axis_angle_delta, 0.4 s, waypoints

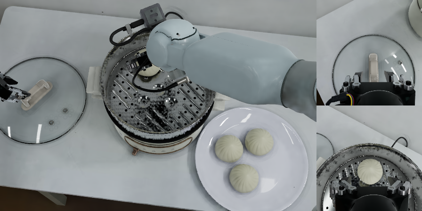R 609 38 224, 36 21 -91, 51 -86 0, 89. L 543 389 111, 34 -24 -91, -57 -82 0, 54. Camera 112 -37 1138, 38 4 -92, 11 -99 0

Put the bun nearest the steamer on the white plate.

right position: 2.6 1.1 -5.8; rotation: -0.54 -0.18 -0.82 0.3; gripper: 9.0
left position: 0.0 0.0 0.0; gripper: 5.6
